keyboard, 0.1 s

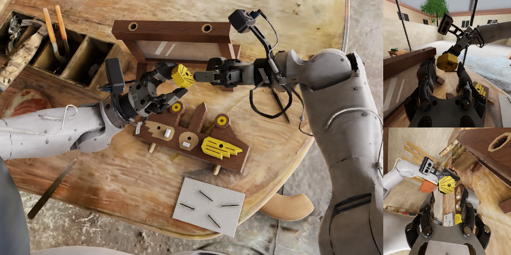R -131 668 360, -98 13 17, 20 80 57, 65. L -188 681 360, 93 -23 30, 30 -5 -95, 49. Camera 851, -21 92 33, 97 23 0

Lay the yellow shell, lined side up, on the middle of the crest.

R> a3 s1 L> x41
